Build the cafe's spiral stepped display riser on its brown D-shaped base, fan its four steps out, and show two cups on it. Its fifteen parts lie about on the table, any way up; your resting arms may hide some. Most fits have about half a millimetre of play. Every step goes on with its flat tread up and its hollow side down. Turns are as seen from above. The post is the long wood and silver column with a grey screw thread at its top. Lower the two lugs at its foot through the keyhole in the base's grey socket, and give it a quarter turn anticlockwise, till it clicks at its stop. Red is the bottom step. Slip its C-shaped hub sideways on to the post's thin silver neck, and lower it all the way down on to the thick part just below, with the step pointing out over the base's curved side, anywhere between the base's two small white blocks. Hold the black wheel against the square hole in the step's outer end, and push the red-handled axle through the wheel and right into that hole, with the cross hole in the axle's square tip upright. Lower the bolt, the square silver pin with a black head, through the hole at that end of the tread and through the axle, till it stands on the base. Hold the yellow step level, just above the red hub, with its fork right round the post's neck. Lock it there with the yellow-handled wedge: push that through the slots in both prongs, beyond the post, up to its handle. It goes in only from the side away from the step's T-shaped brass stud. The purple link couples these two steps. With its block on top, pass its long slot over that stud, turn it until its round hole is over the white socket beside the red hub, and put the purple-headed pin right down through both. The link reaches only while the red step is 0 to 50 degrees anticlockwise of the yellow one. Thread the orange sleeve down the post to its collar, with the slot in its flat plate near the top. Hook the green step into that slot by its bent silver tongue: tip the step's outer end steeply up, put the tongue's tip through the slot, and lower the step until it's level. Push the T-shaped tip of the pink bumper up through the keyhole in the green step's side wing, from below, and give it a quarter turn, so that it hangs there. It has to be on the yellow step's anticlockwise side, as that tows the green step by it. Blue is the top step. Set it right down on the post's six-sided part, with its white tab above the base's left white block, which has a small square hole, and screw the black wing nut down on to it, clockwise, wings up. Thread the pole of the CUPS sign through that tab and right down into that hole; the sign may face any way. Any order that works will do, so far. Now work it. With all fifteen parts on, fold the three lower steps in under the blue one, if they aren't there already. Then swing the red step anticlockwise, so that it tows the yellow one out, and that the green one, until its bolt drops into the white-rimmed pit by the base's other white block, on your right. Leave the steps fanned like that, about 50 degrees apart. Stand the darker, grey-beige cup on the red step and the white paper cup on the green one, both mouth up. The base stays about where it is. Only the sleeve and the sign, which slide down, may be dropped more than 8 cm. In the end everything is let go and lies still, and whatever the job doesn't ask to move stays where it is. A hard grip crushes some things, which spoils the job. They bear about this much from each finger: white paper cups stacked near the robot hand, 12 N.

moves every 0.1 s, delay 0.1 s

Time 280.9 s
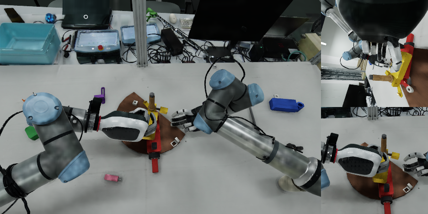C560 R527690346403499523499600499032 L493666332520586547408500539073

R504498501
R502498501
R501499501
R501499501
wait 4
R498499506501494499514
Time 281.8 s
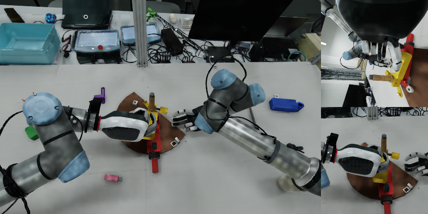C560 R528690346403499523499600499032 L493666332520586547408500539073

R496498511502488499514
R495497513502487499509
R494496512502488499512
R496498507501493499512
R497498505500496500508
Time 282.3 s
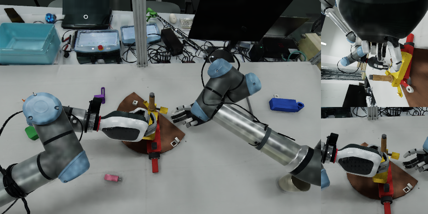C560 R527689350400500508500600501047 L493666332520586547408500539073

R498499500500500500505
hold
hold
hold
hold
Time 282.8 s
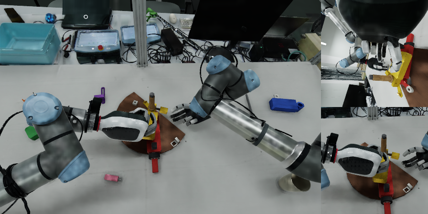C560 R527689351400500507501600502049 L493666332520586547408500539073

R499500500507499498500
R499500500515498497500
R499500501521498495500
R501501501522498495500
R501501501521498494500
R501501500521498494500
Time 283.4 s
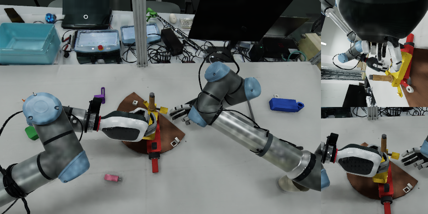C560 R526688352400505505506596526049 L493666332520586547408500539073

R501501500521499494500
R501500500522498495500
R501500501522498495500
R501500501521498495500
R500501501521499494500
